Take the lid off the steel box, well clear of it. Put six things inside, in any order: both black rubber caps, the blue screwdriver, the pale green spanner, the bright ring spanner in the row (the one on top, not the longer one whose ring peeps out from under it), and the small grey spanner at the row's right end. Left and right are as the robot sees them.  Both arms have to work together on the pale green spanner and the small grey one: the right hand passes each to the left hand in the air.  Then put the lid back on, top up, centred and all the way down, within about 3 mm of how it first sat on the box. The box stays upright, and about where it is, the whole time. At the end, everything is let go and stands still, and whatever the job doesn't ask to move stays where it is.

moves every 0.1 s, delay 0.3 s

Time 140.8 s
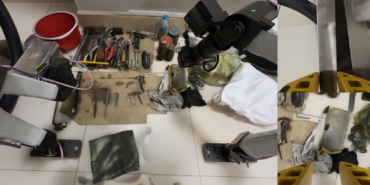C562 R543599334493591541599500516031 L384621345413513548510599491022

L499497499
L499496499
L500497499
hold
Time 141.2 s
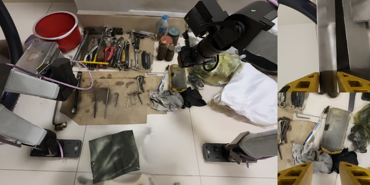C562 R543599334493591541599500516031 L384622345412512546510599492022

hold
hold
hold
hold
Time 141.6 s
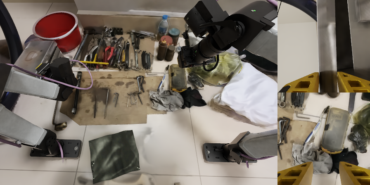C562 R543599334493591541599500516031 L384621345412511546510599494022

L502499499499499499490
L504498499498498499490
L504499499498498499490
L504499502499499499490
L502500501
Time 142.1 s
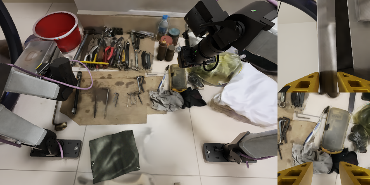C562 R543599334493591541599500516031 L384621344412512545509599492022

L502500500
L503499499
L504498499
L503498499
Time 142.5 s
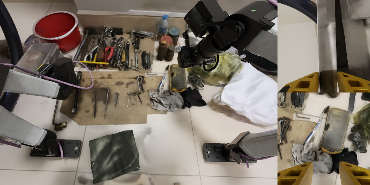C562 R543599334493591541599500516031 L384622344412513545510599489022

L501497499
L501497500
L501497500
L501497500
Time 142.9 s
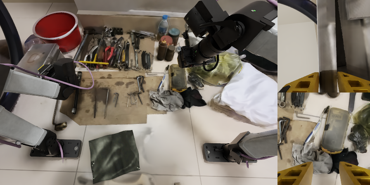C562 R543599334493591541599500516031 L385623344412514545510599489023

L501496500
L501496500
L501496500
L500497501
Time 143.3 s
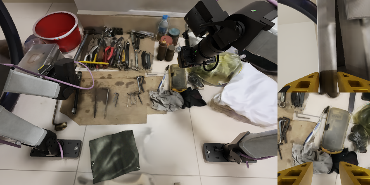C562 R543599334493591541599500516031 L385623344412514545510599489023

hold
hold
hold
hold
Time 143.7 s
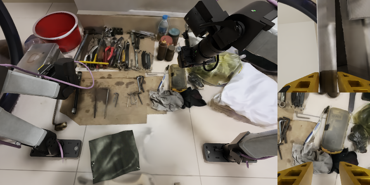C562 R543599334493591541599500516031 L385622344411514544510599490023

hold
L500505500
L500510500503500500490
L500514500504500501490
L499520498504500502490
L499518496
L499515496
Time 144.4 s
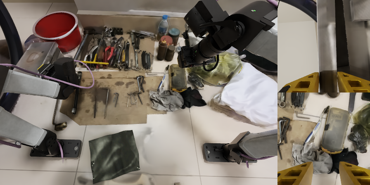C562 R543599334493591541599500516031 L385622345411512544511599495023

L500511498503501501490
L500514497
L500515496500501502490
L500514496
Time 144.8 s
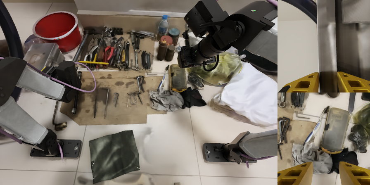C562 R543599334493591541599500516031 L385626344411510544510600498023

L500513497
L500514497
L500513497497502501490
L500512497496502501490
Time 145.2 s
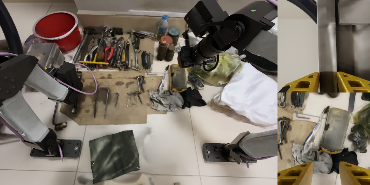C562 R543599334493591541599500516031 L385628344410507544509600502023

L500510497496502501490
L500510497495502501490
L500511497495502501490
L500511497495502501490
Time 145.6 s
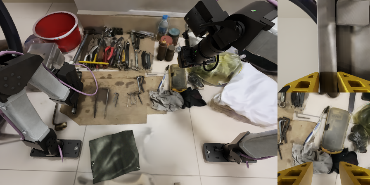C562 R543599334493591541599500516031 L385629345410506543509600504023

L500510497495502501490
L500507498496502501490
L501503500
hold
